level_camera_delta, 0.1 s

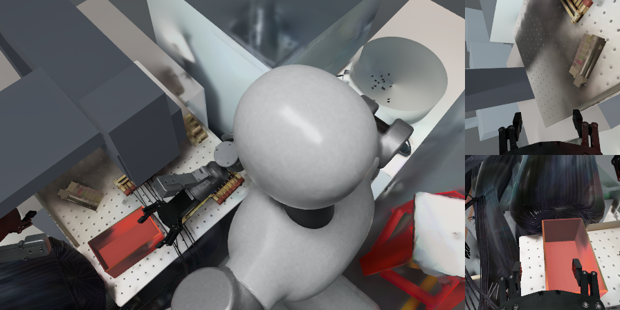R -189 954 281, -73 41 -55, -60 0 80, 69. L -489 920 340, 19 52 83, 10 83 -54, 70. Camera 1085, 0 89 45, 100 0 0

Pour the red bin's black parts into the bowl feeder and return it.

R504499501500500500501 L500500500500500500501
